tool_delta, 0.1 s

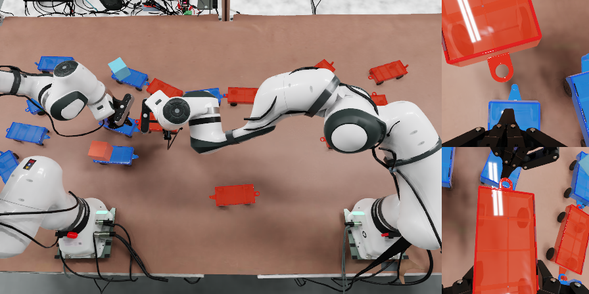R -225 930 444, -30 89 35, 5 -35 94, 69. L -392 982 464, 19 98 -5, -34 2 -94, 0. Camera 1041, -1 94 34, 100 1 0

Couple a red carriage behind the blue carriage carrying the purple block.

R511493524503501497460 L495504509498501500501
